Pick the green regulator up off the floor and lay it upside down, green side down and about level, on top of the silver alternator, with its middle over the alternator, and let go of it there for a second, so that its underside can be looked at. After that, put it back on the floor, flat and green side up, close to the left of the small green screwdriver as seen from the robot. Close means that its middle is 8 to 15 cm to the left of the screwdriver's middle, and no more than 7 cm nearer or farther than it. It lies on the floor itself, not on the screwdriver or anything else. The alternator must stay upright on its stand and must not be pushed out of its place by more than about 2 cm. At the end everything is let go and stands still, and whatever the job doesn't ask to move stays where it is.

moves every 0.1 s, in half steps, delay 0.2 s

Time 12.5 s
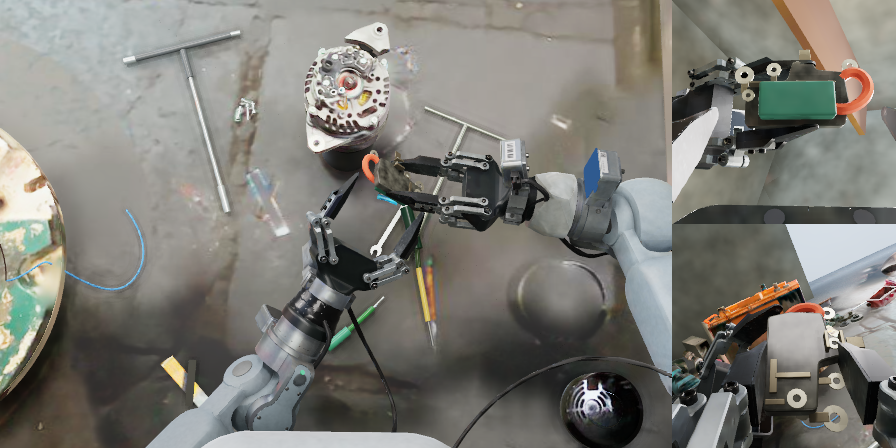C577 R515767325401494516512536592043e609743231 L518767323554468578422446532100e421760201

hold
R508492515
R518484530
R514486563505500489490 Le476498521
R504494584508500481490 Le471498528
R484504601514498466490
R470522604517496456490
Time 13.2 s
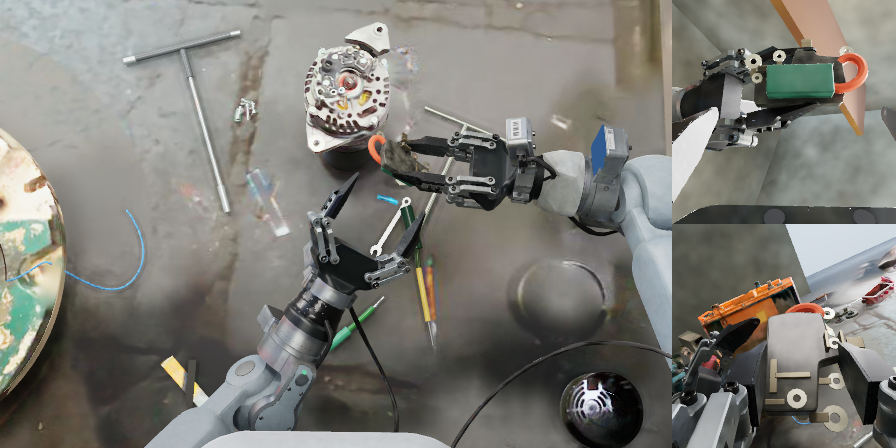C577 R517766333401498515513534593043e609742238 L518767323554468578422446532100e420760202

R457528598521496453490
R454538590521496453490 Le478498521
R456544572517496458490 Le477496523
R459542563516496462490
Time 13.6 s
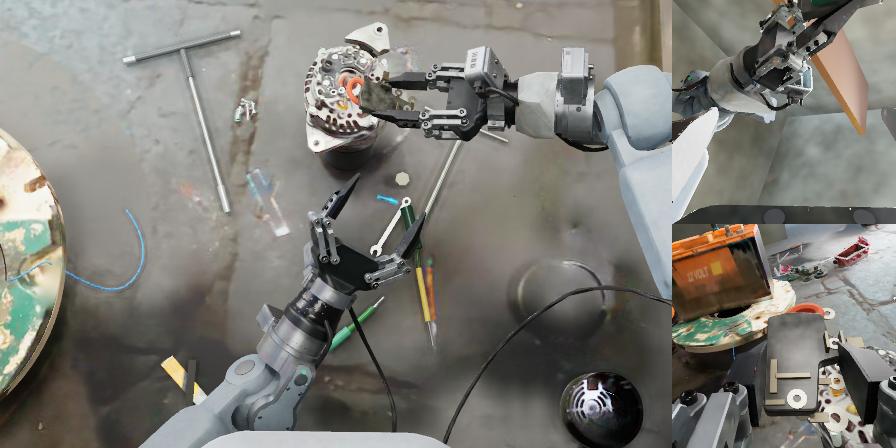C577 R510771353405528514519517597043e605738256 L519767323554468578422446532100e418760204

R469546546510498469490
R474546535509498477490
R486542520505500487490
R493534511 Le484498516
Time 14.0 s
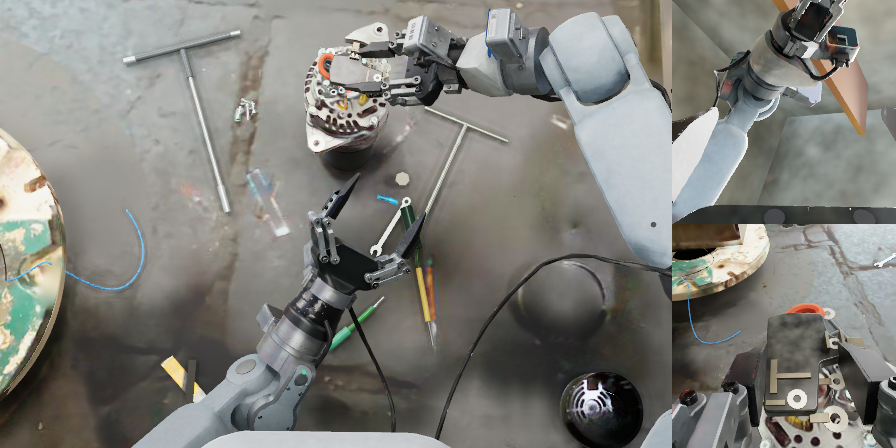C577 R503780364415549516520502598043e599735268 L519767323555468577422446532100e416760206

R501520506 Le486498514
R502508504
hold
hold
